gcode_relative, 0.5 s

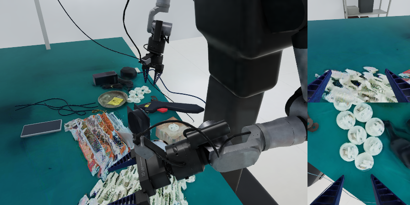R 125 -465 29, 29 23 -93, 61 -79 -1, 52. L 442 210 125, 95 -16 -28, -17 -99 1, 103. Camera 465 609 611, -27 -80 -53, -95 32 0

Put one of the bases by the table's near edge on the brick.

T1 G91 G1 X28.1 Y3.7 Z-3.2 A4.3 B-6.2 C10.8 S50.9
